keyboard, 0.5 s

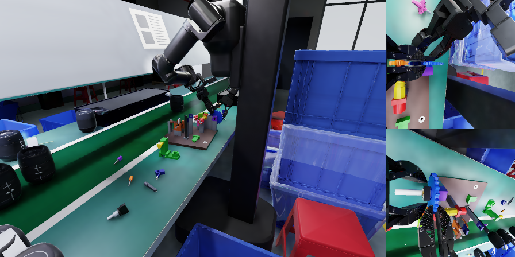R 158 441 1270, -56 74 -37, -83 -49 27, 50. L 130 393 1252, 51 84 -17, -34 2 -94, 8. Camera 533, 0 38 92, 100 0 0

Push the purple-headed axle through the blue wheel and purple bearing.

R> d24 r31 w33 k2 e3 l1 L> x8
